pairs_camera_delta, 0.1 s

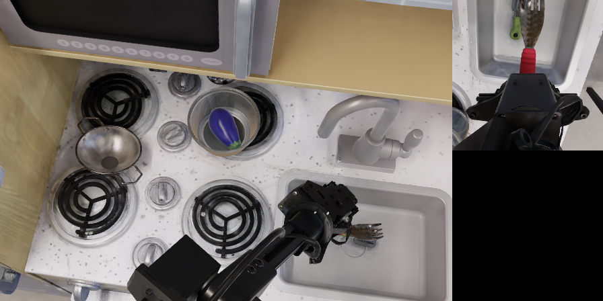R 112 107 764, -3 30 95, -1 95 -30, 22. Camera 821, 0 -37 -93

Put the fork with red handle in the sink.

position x=+21 y=+12 z=+20 rotation rx=-0.4 ry=+1.9 rz=+4.3 grip=-22
